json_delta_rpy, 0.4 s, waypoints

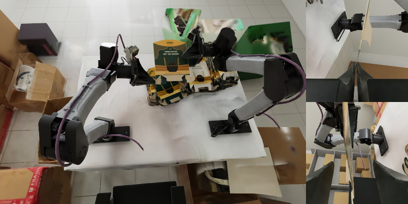R 259 -47 242, -3 100 0, 22 1 -98, 65. L 164 90 231, 5 -97 -22, -12 -23 97, 2. Camera -176 132 776, 41 -7 -91, -8 -100 4

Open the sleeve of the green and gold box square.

{"right": {"position": {"x": 2.6, "y": 18.7, "z": 8.6}, "rotation": {"roll": -0.2, "pitch": -0.2, "yaw": 3.3}}, "left": {"position": {"x": 0.1, "y": 0.0, "z": 0.2}, "rotation": {"roll": 0.1, "pitch": 0.0, "yaw": -0.1}, "grip": 0.00}}
